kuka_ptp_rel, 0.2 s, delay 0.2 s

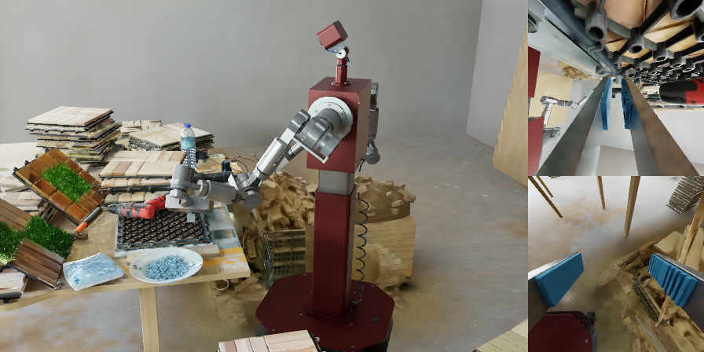R joints 92 -75 63 103 -11 -59 -143, 392 -378 -54, 72 -1 -70, -2 -100 -2, 74. L joints -123 -83 50 -83 -49 126 -95, 397 362 67, 21 -82 -53, 97 24 1, 11. Torso joints 83. Base. Camera -432 2032 868, 31 -89 -34, -94 -33 0

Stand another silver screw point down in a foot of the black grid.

L: PTP_REL {A1 -0.12, A2 6.19, A3 4.24, A4 -1.13, A5 -1.23, A6 1.82, A7 9.87}
L: GRIP(10.1)
